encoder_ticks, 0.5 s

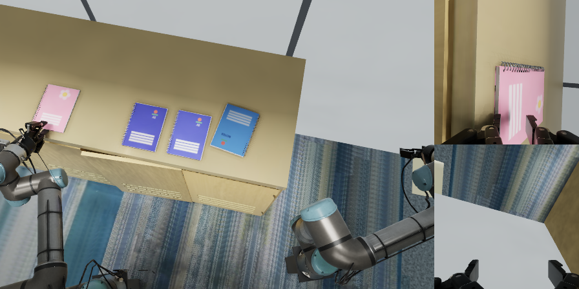R joints 15 -97 91 -92 -62 -70, 370 -861 405, 48 0 -88, 3 100 2, 88. L joints 97 -87 98 -153 -112 107, 655 594 434, 77 -28 -57, 54 -19 82, 36. Camera 6 -21 1753, 34 -5 -94, -14 -99 0
2219,943,3084,1000,1337,1246,88,3157,1062,3165,303,773,3261,36

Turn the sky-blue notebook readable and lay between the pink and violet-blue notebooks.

2219,943,3084,1000,1337,1246,88,3167,1035,3154,345,765,3268,71
